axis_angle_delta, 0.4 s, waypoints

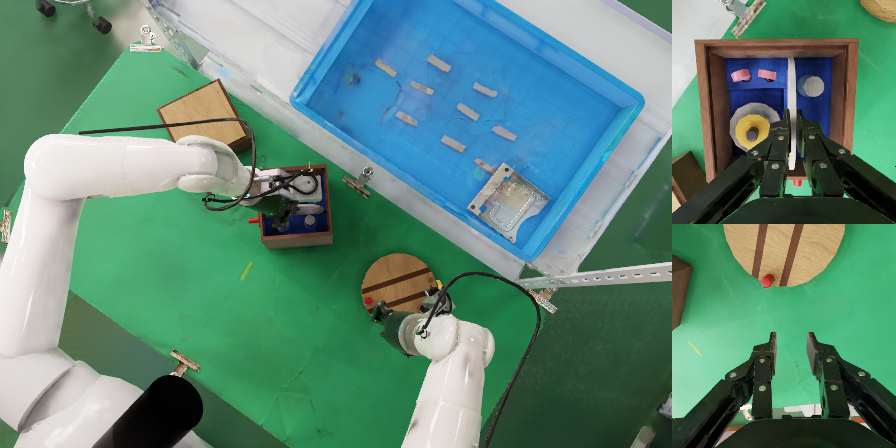R 394 -206 189, -6 20 -98, -33 -93 -17, 29. L 484 88 169, 19 -21 -96, -75 -66 0, 5. Camera 329 -141 1539, 13 10 -99, 60 -80 0

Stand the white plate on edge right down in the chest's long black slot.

right position: 0.0 0.0 0.0; gripper: 3.0
left position: 0.0 0.0 -1.2; rotation: 0.43 0.51 -0.75 0.1; gripper: 0.0
